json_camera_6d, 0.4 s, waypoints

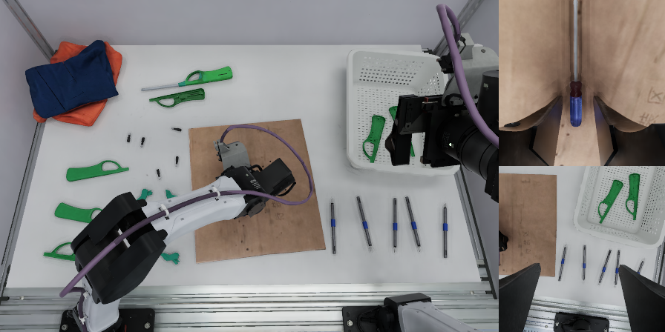R 273 -45 578, -9 -38 92, 99 -10 5, 90. L -20 94 886, -19 -7 98, 94 -31 16, 30. Camera 870, 1 -39 -92
{"right": {"position": [0.273, -0.045, 0.578], "rotation": [-0.074, -0.920, -0.386, 0.993, -0.103, 0.054], "gripper": 0.090}, "left": {"position": [-0.020, 0.094, 0.886], "rotation": [-0.295, -0.948, -0.121, 0.937, -0.311, 0.156], "gripper": 0.030}}

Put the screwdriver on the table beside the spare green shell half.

{"right": {"position": [0.273, -0.045, 0.578], "rotation": [-0.074, -0.920, -0.386, 0.993, -0.103, 0.053], "gripper": 0.090}, "left": {"position": [-0.022, 0.086, 0.868], "rotation": [-0.293, -0.950, -0.111, 0.939, -0.307, 0.157], "gripper": 0.003}}
